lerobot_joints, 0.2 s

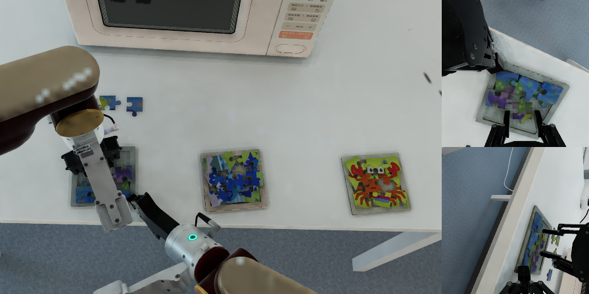R joints 20 23 -64 -100 -59 20 31, 406 93 13, 58 57 -58, 45 36 82, 0. L joints -91 28 118 -77 4 -16 -62, 466 156 17, 0 0 -100, -40 92 0, 36. Camera 168 12 892, 36 -8 -93, -1 -100 8
{"right_j1.pos": 20.4, "right_j2.pos": 23.3, "right_j3.pos": -64.3, "right_j4.pos": -100.4, "right_j5.pos": -59.2, "right_j6.pos": 19.6, "right_j7.pos": 30.8, "right_grip.pos": 0, "left_j1.pos": -91.4, "left_j2.pos": 28.4, "left_j3.pos": 117.7, "left_j4.pos": -77.2, "left_j5.pos": 3.8, "left_j6.pos": -15.9, "left_j7.pos": -61.5, "left_grip.pos": 51}

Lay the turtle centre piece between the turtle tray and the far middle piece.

{"right_j1.pos": 20.4, "right_j2.pos": 23.3, "right_j3.pos": -64.3, "right_j4.pos": -100.4, "right_j5.pos": -59.1, "right_j6.pos": 19.7, "right_j7.pos": 31.1, "right_grip.pos": 0, "left_j1.pos": -91.8, "left_j2.pos": 27.8, "left_j3.pos": 119.1, "left_j4.pos": -76.8, "left_j5.pos": 3.1, "left_j6.pos": -15.9, "left_j7.pos": -60.6, "left_grip.pos": 48}
